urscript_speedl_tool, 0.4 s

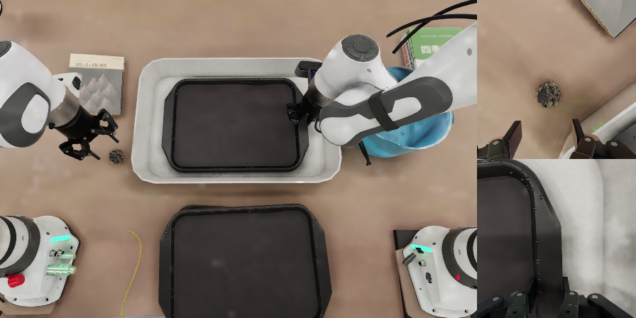R 188 835 364, -11 99 1, 99 11 0, 34. L -359 769 259, 16 98 -15, 68 0 73, 62. Camera 860, 0 96 28, 100 0 0

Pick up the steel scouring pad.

speedl(in_tool([0.000, 0.000, 0.000, 0.00, 0.00, 0.00]), a=5) # right
rq_move(255) # right
speedl(in_tool([0.009, -0.008, 0.027, 0.00, -0.02, -0.06]), a=5) # left
rq_move(75) # left
